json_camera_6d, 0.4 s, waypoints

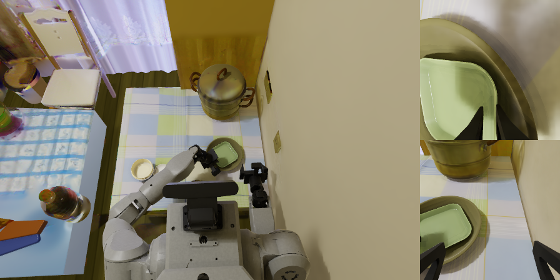R 211 129 1295, -4 -65 76, 100 -5 1, 89. L 37 124 1446, 51 27 81, -73 63 25, 12. Camera 1377, -1 -45 -89
{"right": {"position": [0.211, 0.129, 1.295], "rotation": [-0.030, -0.758, -0.651, 0.999, -0.049, 0.011], "gripper": 0.089}, "left": {"position": [0.037, 0.124, 1.446], "rotation": [0.447, 0.726, -0.523, -0.732, 0.633, 0.252], "gripper": 0.012}}

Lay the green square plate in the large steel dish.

{"right": {"position": [0.211, 0.129, 1.295], "rotation": [-0.030, -0.758, -0.651, 0.999, -0.049, 0.011], "gripper": 0.089}, "left": {"position": [0.031, 0.123, 1.439], "rotation": [0.449, 0.724, -0.523, -0.732, 0.634, 0.248], "gripper": 0.013}}
